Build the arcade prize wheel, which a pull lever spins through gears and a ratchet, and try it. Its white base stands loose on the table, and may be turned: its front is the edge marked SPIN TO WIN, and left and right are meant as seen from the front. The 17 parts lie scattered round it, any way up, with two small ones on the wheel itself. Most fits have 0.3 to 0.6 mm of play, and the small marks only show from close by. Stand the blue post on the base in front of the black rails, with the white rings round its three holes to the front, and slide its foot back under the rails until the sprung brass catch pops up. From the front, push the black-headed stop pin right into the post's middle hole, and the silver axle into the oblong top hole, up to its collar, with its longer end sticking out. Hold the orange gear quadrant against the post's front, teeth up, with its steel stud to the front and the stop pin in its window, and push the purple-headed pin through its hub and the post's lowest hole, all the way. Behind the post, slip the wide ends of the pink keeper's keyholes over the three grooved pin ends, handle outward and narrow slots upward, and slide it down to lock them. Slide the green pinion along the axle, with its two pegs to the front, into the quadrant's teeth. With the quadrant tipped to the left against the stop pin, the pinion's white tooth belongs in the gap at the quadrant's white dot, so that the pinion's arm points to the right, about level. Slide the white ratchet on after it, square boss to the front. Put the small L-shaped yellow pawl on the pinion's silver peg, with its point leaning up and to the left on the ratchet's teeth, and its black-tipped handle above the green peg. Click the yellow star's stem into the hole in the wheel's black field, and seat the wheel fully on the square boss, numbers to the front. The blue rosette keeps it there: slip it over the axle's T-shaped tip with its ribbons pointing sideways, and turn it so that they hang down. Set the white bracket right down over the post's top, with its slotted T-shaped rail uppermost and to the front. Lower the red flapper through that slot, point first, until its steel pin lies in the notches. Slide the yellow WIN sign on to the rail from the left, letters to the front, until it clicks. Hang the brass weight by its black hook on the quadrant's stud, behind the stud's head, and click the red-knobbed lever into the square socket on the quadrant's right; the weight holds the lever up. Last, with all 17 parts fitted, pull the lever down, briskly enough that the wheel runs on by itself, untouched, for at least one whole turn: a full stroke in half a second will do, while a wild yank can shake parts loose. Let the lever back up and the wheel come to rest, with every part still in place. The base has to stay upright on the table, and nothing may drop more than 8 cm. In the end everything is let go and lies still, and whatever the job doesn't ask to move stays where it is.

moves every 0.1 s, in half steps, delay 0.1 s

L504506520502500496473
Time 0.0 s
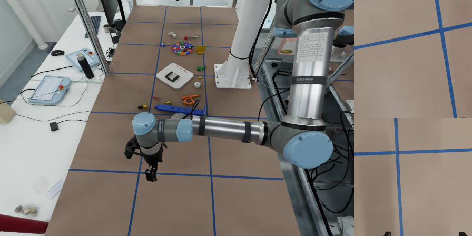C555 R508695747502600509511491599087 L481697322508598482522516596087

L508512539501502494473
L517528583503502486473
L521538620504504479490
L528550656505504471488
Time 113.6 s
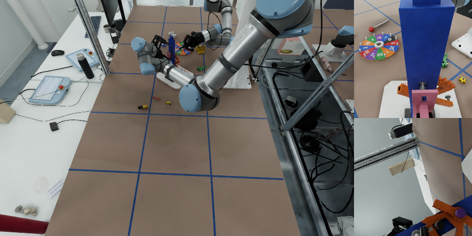C555 R509693543412520457535589471000 L487696517546571553575501434010

R491500493
R491500495
R494500497
R496500498
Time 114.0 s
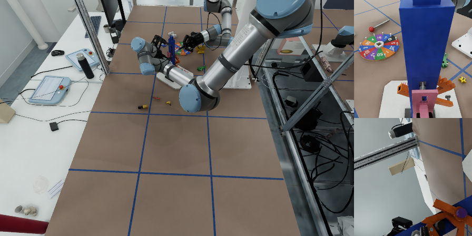C555 R508693543412520457534589471000 L487696517546571553575501434010

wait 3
R511498509
R526496519
R541494530
R552492539
R552492537
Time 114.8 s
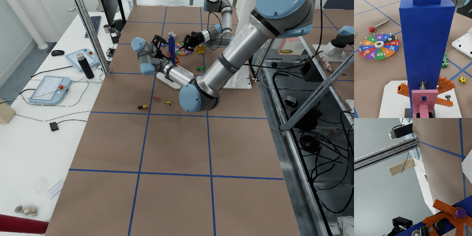C555 R510692544412520457534589471000 L487696517546571553575501434010

R546492533
R533494523
R522496516
R513498509
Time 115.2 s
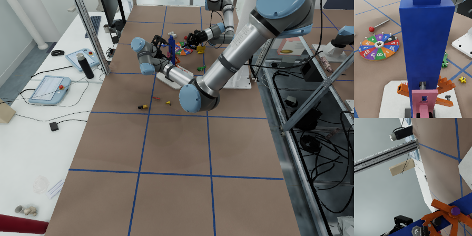C555 R515692548412520457534589471000 L487696517546571553575501434010

R509498505
R504498504
R504498502
hold
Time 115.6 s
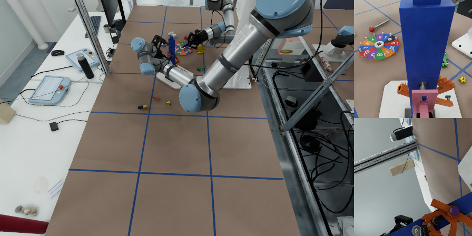C555 R516691549412520457534589471000 L487696517546571553575501434010

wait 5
R481512508502504504500
R463522516507508507500
R444538518509510511500
R430548519511512513500
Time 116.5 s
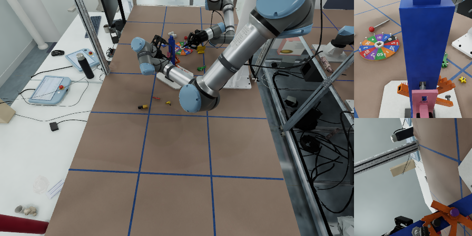C555 R515692549411519458533590472000 L487696517546571553575501434010

R441552492505504508500
R454554467498496500500
R472548445491488493500
R487544429487484489500
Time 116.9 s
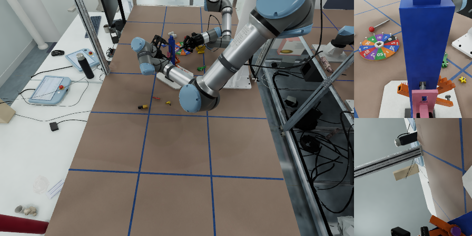C555 R508698549410517461529592473000 L487696517546571553575501434010

R487532431489486489500
R481524438491490491500
R474516448493494495500
R467510457
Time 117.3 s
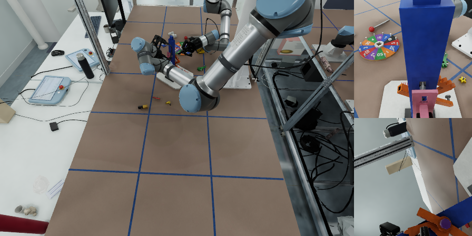C555 R506702541413519455535589471000 L487696517546571553575501434010

R471508469
R475504476
R482502484
R487502487
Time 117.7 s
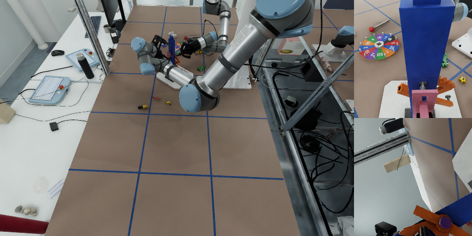C555 R503703537413519454536588470000 L487696517546571553575501434010

R489500491
R491500491
R491500495
R494500497
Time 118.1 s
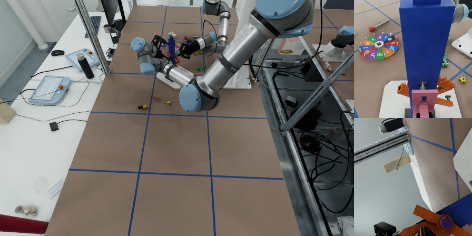C555 R502704536414519454536588470000 L487696517546571553575501434010

R496502496
R496502498
hold
hold
hold
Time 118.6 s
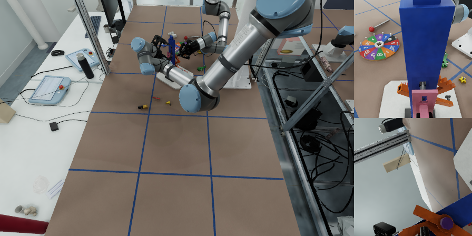C555 R501704535414519454536588470000 L487696517546571553575501434010

hold
R513498511
R526496519
R542494532
R554492539
R552492539
R548492533
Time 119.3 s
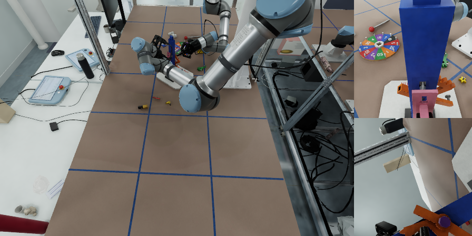C555 R505703538413519454536588470000 L487696517546571553575501434010

R535494525
R522496516
R513498509
R509498505
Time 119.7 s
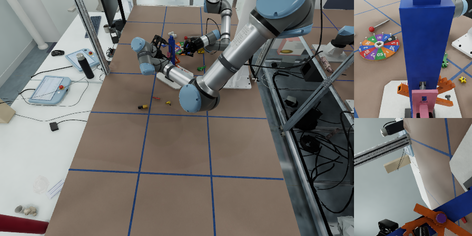C555 R509703542413519454536588470000 L487696517546571553575501434010

R506500503
R504500502
hold
hold
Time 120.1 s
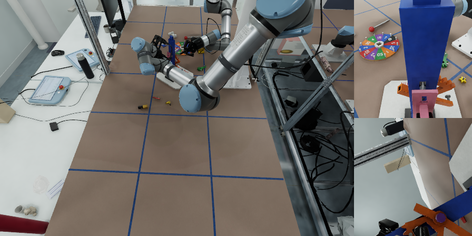C555 R510702542413519454536588470000 L487696517546571553575501434010

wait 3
L500502500
L500502500500502498490
L502502502
L502502502
L505500506
L507500509
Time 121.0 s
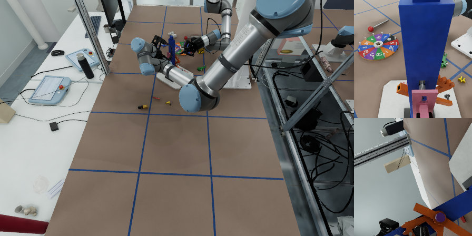C555 R510702542414519454536588470000 L487697517547571553575500433010

L509500511
L509500511
L509500511
L509498511
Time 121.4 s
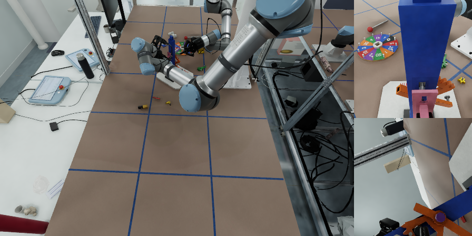C555 R510702542414519454536588470000 L487697518547571552574500433010

L509498511
L507498511
L507498511
L507498511
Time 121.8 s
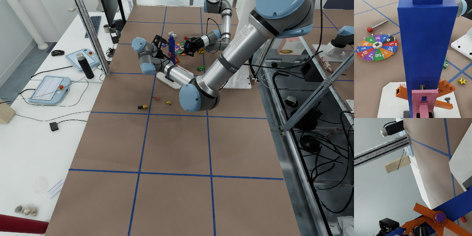C555 R510702542414519454536588470000 L488697518547571552575500433010

L509498513
L511498513
L512498515
L512498515
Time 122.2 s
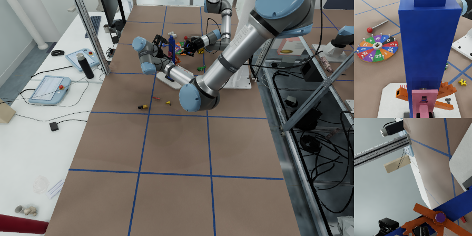C555 R510703542414519454536588470000 L489697519547571552575500433010

L509498513
L507498509
L505498508
L505498506
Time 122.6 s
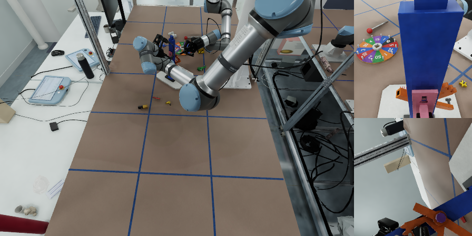C555 R510703542414519454536588470000 L490697520547571552575500433010

L505498506
L504498504
hold
hold
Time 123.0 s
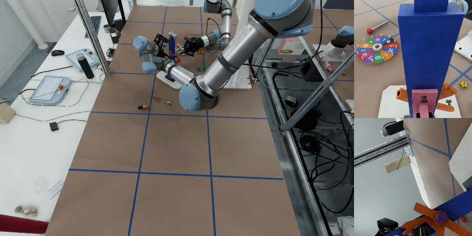C555 R510703542414519454536588470000 L490697521547571552574500433010

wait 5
L500500500502500498490
hold
hold
L500500502
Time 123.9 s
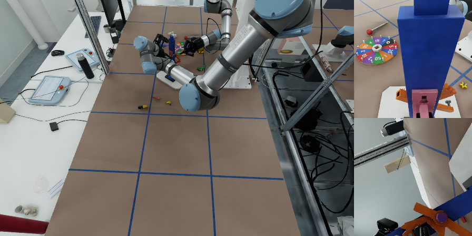C555 R510703542414519454536588470000 L491696521547571553574500433010

hold
L500500502502500498490
hold
hold
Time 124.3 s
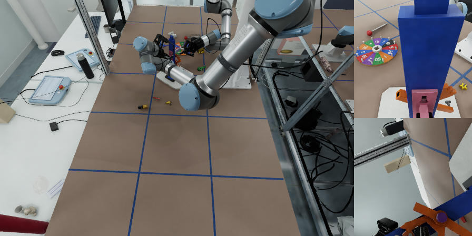C555 R510703542414519454536588470000 L491697521548570553574500433010

hold
hold
hold
hold
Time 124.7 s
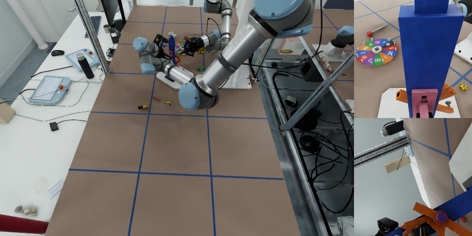C555 R510702542414519454536588470000 L491697521548569554574500433010

hold
hold
L502498502
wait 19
R511490511508494499521
R524480522514490501521
R547462541526480501521
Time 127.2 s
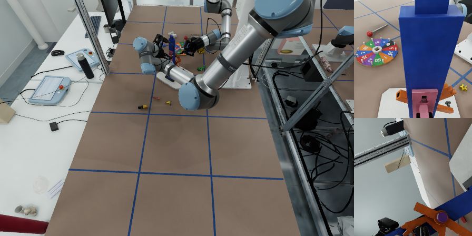C555 R510702542414520453536588471000 L491696522548569554574499433010

R569446559536472502521
R578438568547466507511
R580432570558460512500
R564436558577452524500
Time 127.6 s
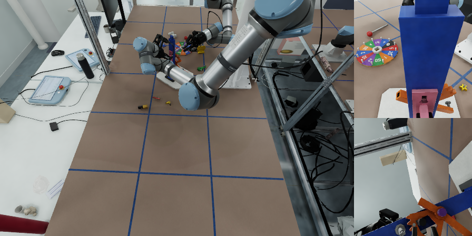C555 R517697549418525448537592487021 L491696522548569554574499433010

R551440543596446536500
R526450521612440549500
R506458503623436559500
R487468487627434565500
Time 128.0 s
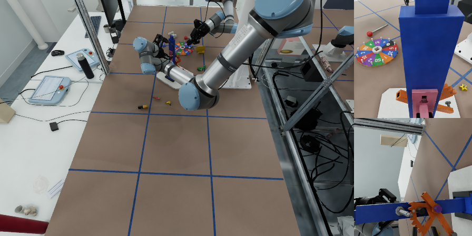C555 R524690554426536443523593528021 L491696522548569554574499433010

R473478477630432569500
R462484466630432569500
R456488460628430567500
R451490455625428563500
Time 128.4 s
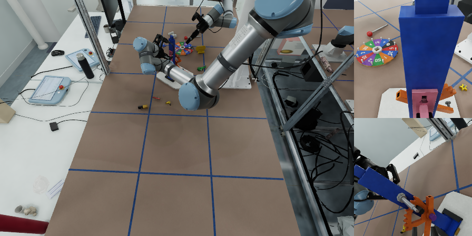C555 R521687551430546445485566574021 L491696522548569554574499433010

R449492455623428561500
R451494457614430554500
R453494459604434547500
R460494464589442539500
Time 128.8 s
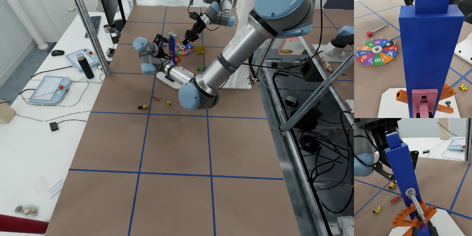C555 R516686546433556451450515585021 L491696522548569554574499433010

R467494469576450532500
R473496477557460524500
R480496482544470517500
R485498490529480511500
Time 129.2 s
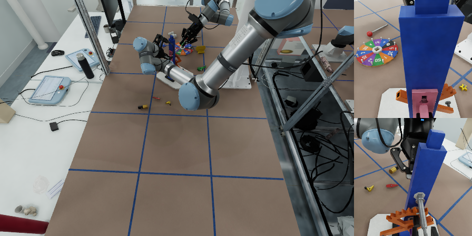C555 R512685542434561456433480572021 L491696522548569554574499433010

R489500495517488506500
R494500497510494503500
R496500498
hold
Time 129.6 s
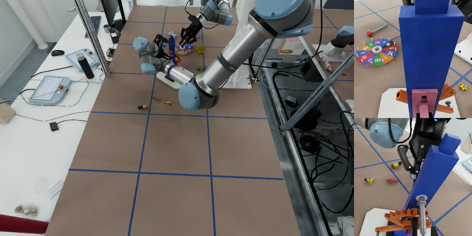C555 R511685541435563457429471565021 L491696522548569554574499433010

hold
hold
hold
hold
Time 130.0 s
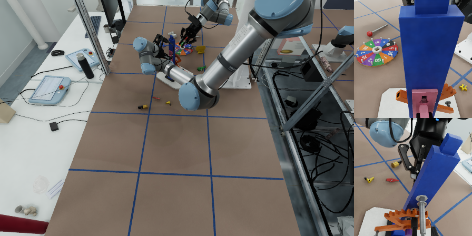C555 R510685541435563458429470564021 L491696522548569554574499433010

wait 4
R491510495
R483518488
R476524484
R472526481
R470528481
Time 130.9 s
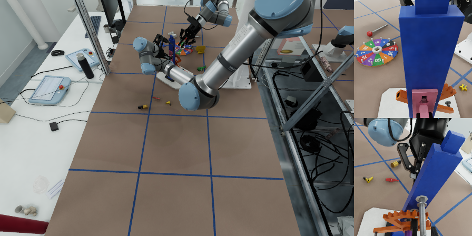C555 R509687540435564458429470564021 L491696522548569554574499433010

R470528481
R474524483
R478522484
R481518488
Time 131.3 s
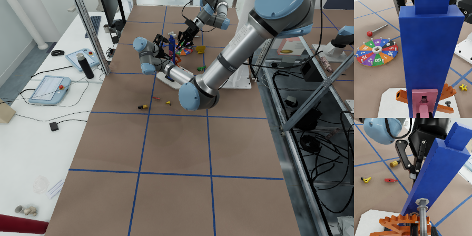C555 R505690538435564458429470564021 L491696522548569554574499433010

R485514490
R489510493
R493506495
R496502496498500500479
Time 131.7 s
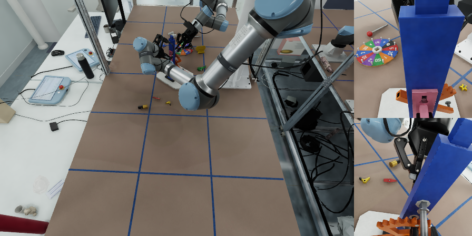C555 R503692537435564458429470564021 L491696522548569554574499433010

R498500498498500500479
R498500498498500500479
hold
R500500500500500500489
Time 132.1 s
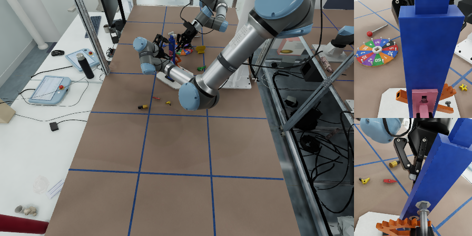C555 R503692536435563458429471564011 L491696522548569554574499433010

R500500500500500500491
R500500500500500500491
R500500500500500500491
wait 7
R500498500502500500491
R500498500504500498491
R500498500506500497491
R500496502508500495491
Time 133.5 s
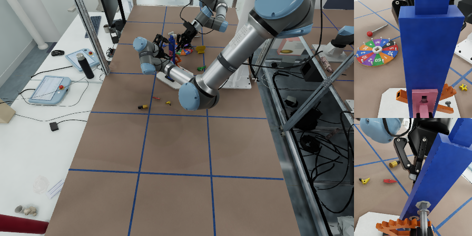C555 R503692536435563458429471564010 L491696521548569554574500433010

R500496500508500495491
R500496500508500495491
hold
hold
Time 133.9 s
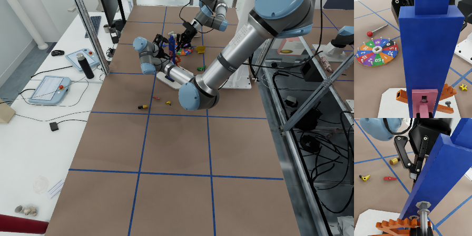C555 R503692536436566460429470563010 L491696522548569554574500433010

R498498498
R495498494
R493498493
R491498491
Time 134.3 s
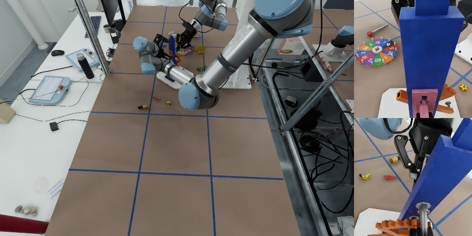C555 R502692536437567461428470563010 L491696522548569554575500433010

R491498489
R491500489
R493500491
R493500493
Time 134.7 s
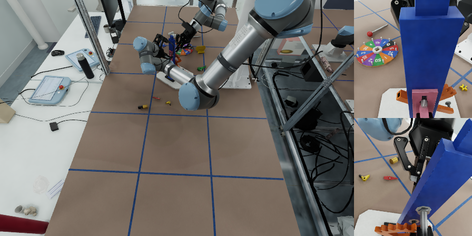C555 R501692535437567461428470563010 L491696522548569554575500433010

R496500496
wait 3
L502500502
L502500502
L504500502
L504500502
L504500502
L504500502
L502500502
R500498498498500500514 L502500502
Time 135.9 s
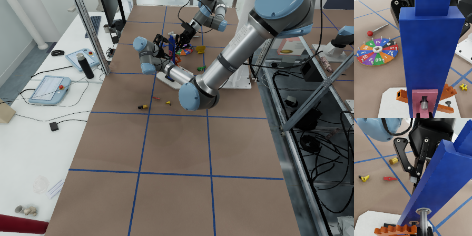C555 R501692534437567461428470563010 L490696521548569554575500433010

R500498498498500500513 L502500502
R500498500498500500513 L504500502
R500498500500500502513 L504500502
R511488507500500500510 L502500502
